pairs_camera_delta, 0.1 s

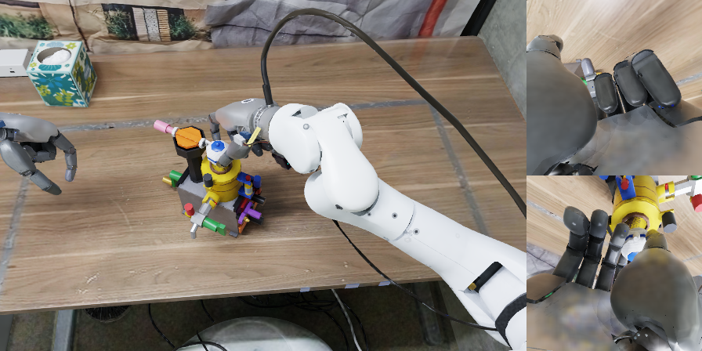R -76 -43 795, -66 48 58, -13 -83 54, 39, tips -71 139 237, -71 192 235, -92 134 186, -105 129 163, -107 127 139. L -362 14 787, 16 86 49, 13 -51 85, 30, tips -72 140 219, -71 182 220, -36 153 135, -15 153 131, 1 157 123. Camera 876, 0 -55 -84

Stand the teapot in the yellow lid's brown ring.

R: position x=+1 y=-2 z=+4 rotation rx=+1.0 ry=+0.1 rz=+0.2 grip=-39 index index_x=+0 index_y=+0 index_z=+0 ring ring_x=+0 ring_y=+0 ring_z=+0 | L: position x=+0 y=+0 z=+0 grip=+2 thumb thumb_x=+0 thumb_y=+0 thumb_z=+0 index index_x=+0 index_y=+0 index_z=+0 middle middle_x=+0 middle_y=+0 middle_z=+0 little little_x=+0 little_y=+0 little_z=+0
